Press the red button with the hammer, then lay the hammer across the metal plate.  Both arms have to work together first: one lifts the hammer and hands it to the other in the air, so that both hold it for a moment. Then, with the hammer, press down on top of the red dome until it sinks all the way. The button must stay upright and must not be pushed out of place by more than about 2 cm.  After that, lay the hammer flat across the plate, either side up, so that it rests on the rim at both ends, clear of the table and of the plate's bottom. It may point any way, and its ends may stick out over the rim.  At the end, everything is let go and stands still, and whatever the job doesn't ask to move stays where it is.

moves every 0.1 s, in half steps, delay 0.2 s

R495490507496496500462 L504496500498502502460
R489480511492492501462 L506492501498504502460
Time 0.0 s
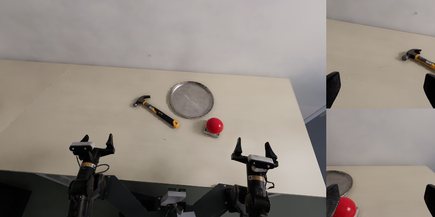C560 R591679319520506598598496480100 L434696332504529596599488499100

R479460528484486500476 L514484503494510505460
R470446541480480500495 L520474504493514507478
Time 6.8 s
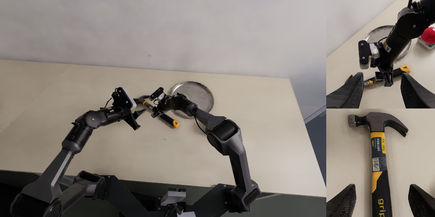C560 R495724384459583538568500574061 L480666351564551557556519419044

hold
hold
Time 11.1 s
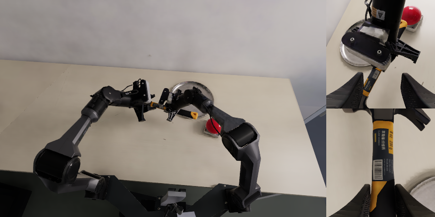C560 R507710373457587525529487595027 L493675360570566529515527405044

R528446477514486503490 L516520500499520508500
R523452484512490503490 L512518499499518506500
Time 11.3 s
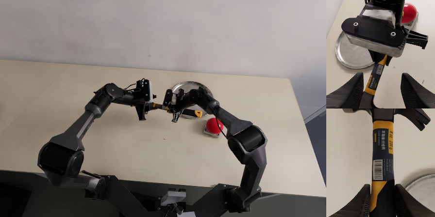C560 R511705369455586525520483596027 L495678361570568523506527404044

R519456488510492503490 L510516497501514506500
R515462492509496505490 L508512497501512506500
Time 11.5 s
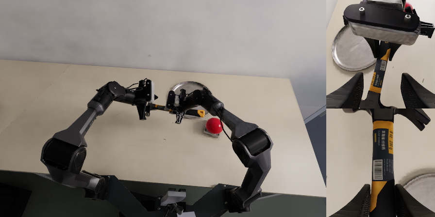C560 R512703367455586525517481597027 L496679362570568521502527404044

R514466495509498505490 L508510497500510504500
R512466495507498505490 L506510497500510504500
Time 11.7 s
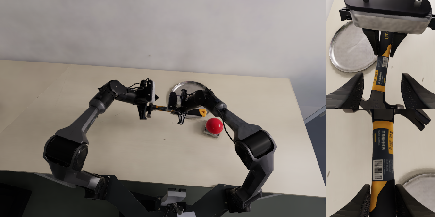C560 R514701366454585524513479597027 L496680362570569518498527404044

R512466495509498505490 L506510495500510504500
R512466495509498505490 L506510495500510504500
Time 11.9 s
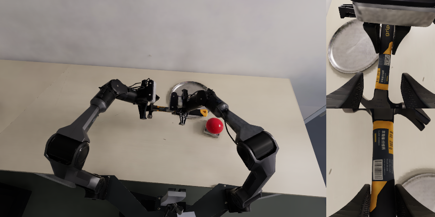C560 R515701365454585524511479597027 L497680362570570517497527404044

R510468495506498503490 L506508495500508504500
R506472499506502503490 L505506493500506504500
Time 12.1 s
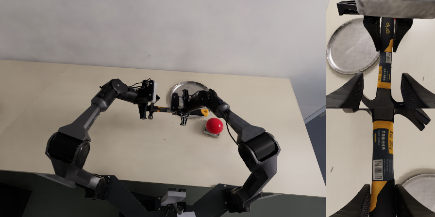C560 R515700364453585524509478597027 L497681363570570516495527404044

R504474504505504506490 L503506494
R505476506505504506490 L501504494
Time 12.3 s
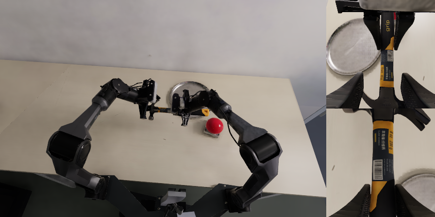C560 R516699363453585524508477597027 L498682363570570514493527404044

R505476506505504506490 L499504494
R503476506505504506490 L499504494
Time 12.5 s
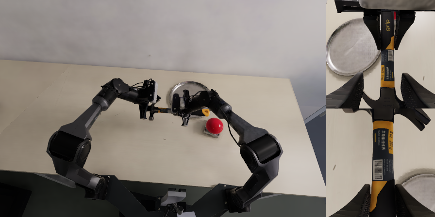C560 R516699363453585524507477597027 L498682363570570514493527404044

R503480506504504504490 L499504494
R500488504 L502502496
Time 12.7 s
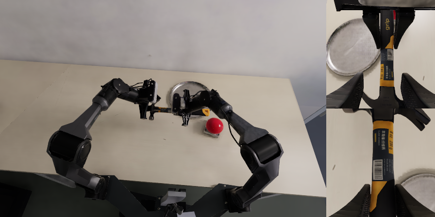C560 R516698363452584524508477597027 L498682363570570514492527404044

R500494504 L500502496
R500496504
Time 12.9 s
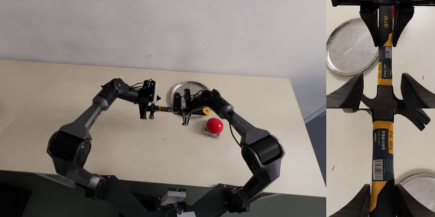C560 R516697363452584525508476597027 L498682362569571514492527404044

R500498504
R500498504
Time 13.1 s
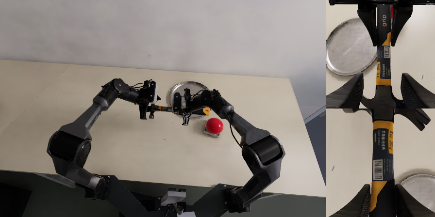C560 R516696363452584526509475597027 L498682362569571513491527404044

R500498504
hold
hold
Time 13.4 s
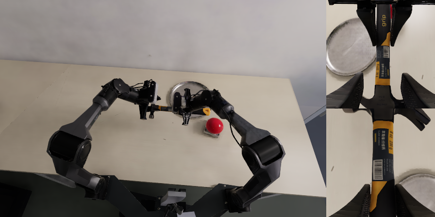C560 R517696363452584526509475596027 L498682362569571513491527404044

hold
L506510501
L513522505
L521540510
L525552512496500500500
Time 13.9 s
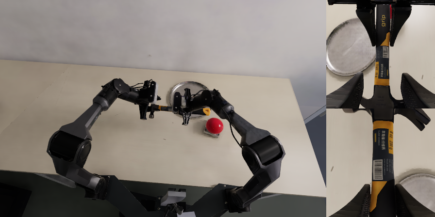C560 R517696364452583526509475596027 L498682362569571513490527404044

L526550516
L517534514
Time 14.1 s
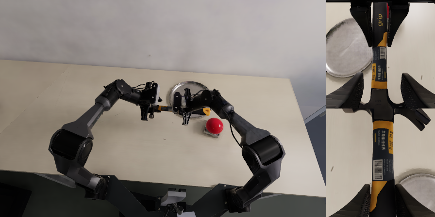C560 R517696364452583526509475596027 L500685362569572511489526404044

L515528513
L513524513500494498500
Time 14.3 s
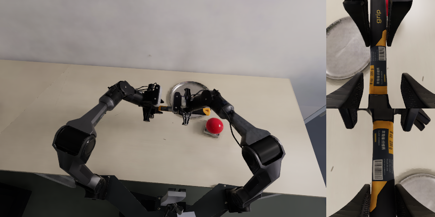C560 R517696364452583526509475596027 L502689362568572510488525404044

L513526511
L511524509
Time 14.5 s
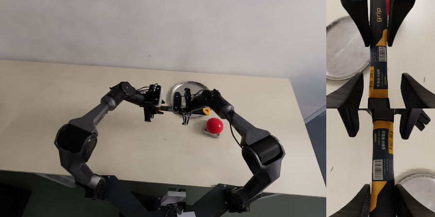C560 R517696364452583526509475596027 L503691363568572510488525404044

L509522509
L507518509
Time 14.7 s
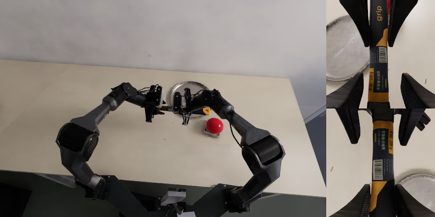C560 R516696364452583526509475596027 L504693363568572510488525404044

L507518509
L509518507
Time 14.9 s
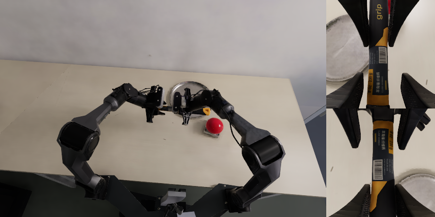C560 R516696364452583526509475596027 L504694364568572510488525404044

L507516507
L505512506500496498460
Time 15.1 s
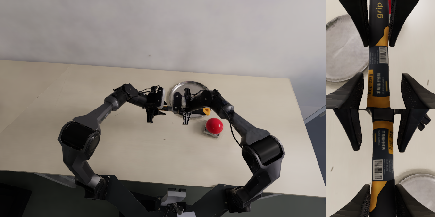C560 R517696364452583526509475596027 L505695364569572510488525404044

L503508506500496498460
L502506504500496498472
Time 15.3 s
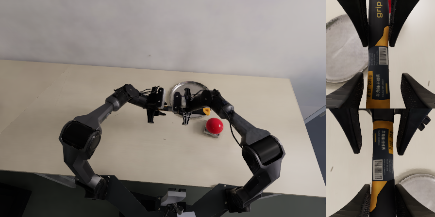C560 R516696364452583526509475596027 L505696364569572511488525404037

L500508500498498500477
L500508500498498500477
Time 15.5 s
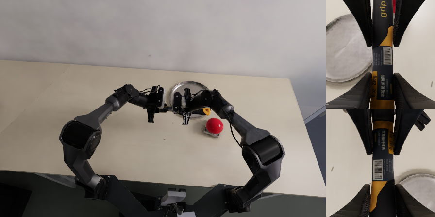C560 R517696364452584526509475596027 L505696365569572512490526404025

L500508500498498500477
L500508500
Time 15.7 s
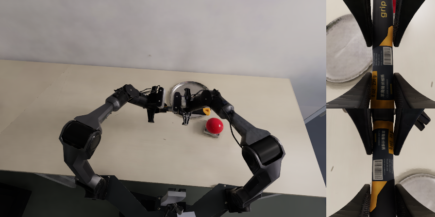C560 R517696364452584526509475596027 L505696365569571512490526404025

L500506500
L500506500
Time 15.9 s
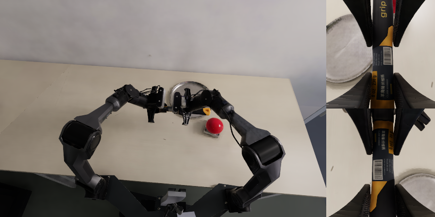C560 R517696364452584526509475596027 L505696365569571512490526404025

L500506498
L500506498
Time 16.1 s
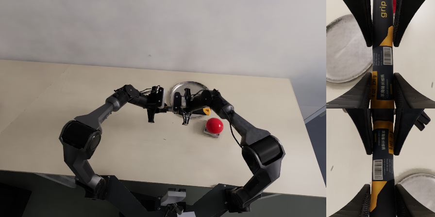C560 R517696364452584526509475596027 L506696365569571512490526404025

L500504500
L500504498
hold
R498498500500500502535
R498498500500500502535
R498500498500500500528
R503516492496498496508 L503476506506500495490
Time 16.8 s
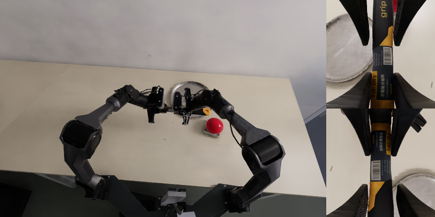C560 R516695364451583528510474596043 L505699365568572511490524403025

R505526487491496495500 L507460511509500491490
R505526485491496495500 L507460511509500491490
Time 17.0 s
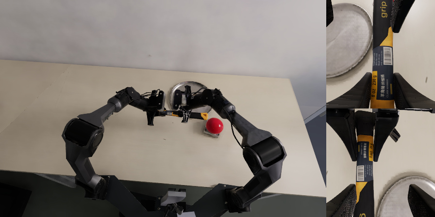C560 R516692366450581530512472595061 L504703363566575509489521403025

R505524487491498495500 L507466511507500493490
R509508485493498495500 L505476508506500495490
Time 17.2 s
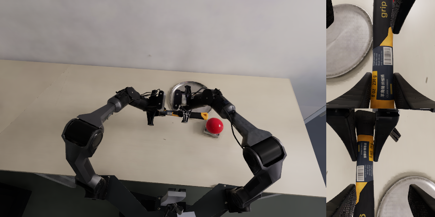C560 R516692365450581530512472595061 L504702364567574509489522403025

R511490487 L502488502
R518458482
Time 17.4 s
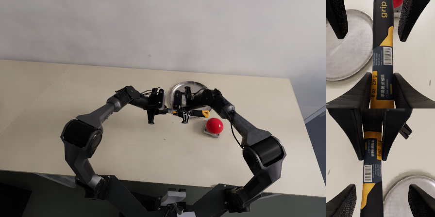C560 R516694364450582528511474596061 L505699365568573511490525404025

R524430480
R523426484
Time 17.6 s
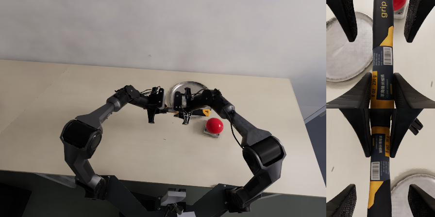C560 R517694363451584526509476597061 L505698365568572512490526404025

R534430477504508504500 L511502505498500500490
R545434471502514504500 L519500510496498500490
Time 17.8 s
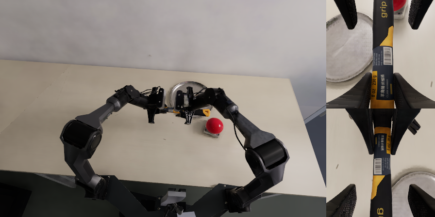C560 R519689361452584525509476597061 L506698365568572512490525404025

R545444471502516504500 L523500512
R555460463502522504500 L542506516492496503490
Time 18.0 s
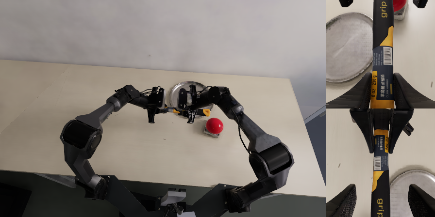C560 R521684360451583527511475596061 L506697365569572512490526404025

R564474456503528506500 L558510520490494505490
R566480457503530506500 L565510524490494505490
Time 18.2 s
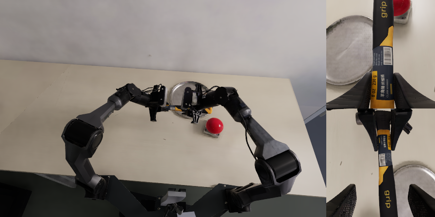C560 R525679357452582530516474595061 L508696367569571512491525404025

R566482459507532507500 L571510523490492503490
R566488457507534509500 L577510525492492503490
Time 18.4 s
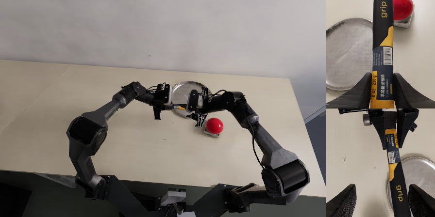C560 R532677352454582534525475594061 L515696369569572511492522403025

R564492458507534509500 L577510523492490503490
R564498456509534509500 L580512518492490503490
